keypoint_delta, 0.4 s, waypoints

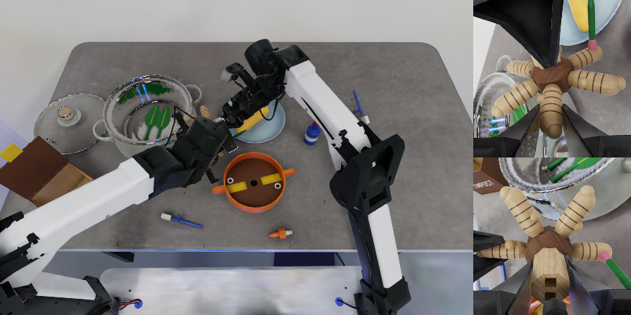R -40 567 397, -70 70 -14, 35 51 78, 26. L -86 559 352, 2 65 76, 41 69 -60, 19. Camera 739, 0 88 47, 100 0 0

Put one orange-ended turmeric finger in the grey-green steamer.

R500500500508512519489485479 L499487491482492505498518483
